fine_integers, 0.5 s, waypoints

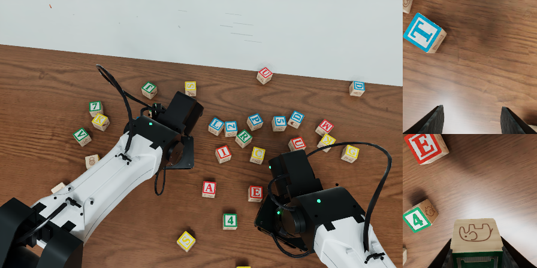R 297 -139 102, 14 6 -99, -36 -93 -11, 29. L 432 89 78, 32 1 -95, 13 -99 4, 48. Camera 134 9 777, 46 3 -89, 11 -99 3
29669,-13891,10208,-29959,5657,-1948,2917,43205,8938,7817,30753,2123,5118,4797

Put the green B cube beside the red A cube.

33797,-8895,10468,-30621,-5034,-2004,1860,49909,18975,10301,30636,3009,5998,4898
